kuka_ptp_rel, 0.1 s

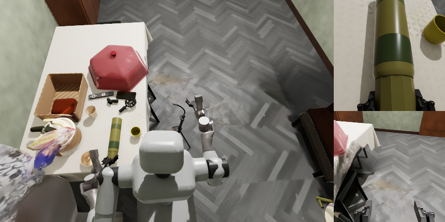R joints 0 12 0 -101 6 24 7, 570 -243 154, 95 13 -27, 14 -99 2, 70. L joints 63 12 -31 -124 -32 24 -31, 218 338 38, 74 -27 -62, -6 -94 34, 63. Camera -185 -5 1349, 49 -3 -87, -8 -100 0

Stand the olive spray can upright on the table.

L: PTP_REL {A1 0.04, A2 3.39, A3 -2.10, A4 -1.14, A5 0.33, A6 2.71, A7 -0.63}
L: GRIP(22.7)
